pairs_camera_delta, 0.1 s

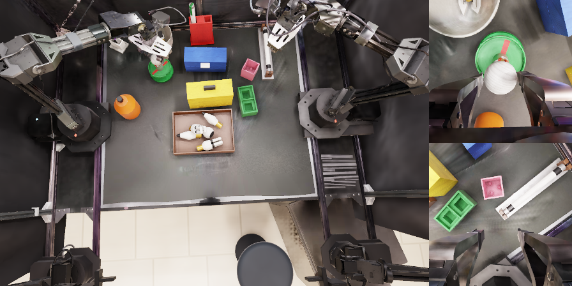R 205 -323 854, -12 11 99, 59 -79 16, 40. L -222 -321 985, 0 17 99, 89 45 -8, 42. Camera 1020, 0 -19 -98

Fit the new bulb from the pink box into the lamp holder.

R: position x=+0 y=+0 z=+0 rotation rx=-0.1 ry=+0.1 rz=+0.1 grip=+1 | L: rotation rx=+0.1 ry=+0.0 rz=+0.2 grip=-42
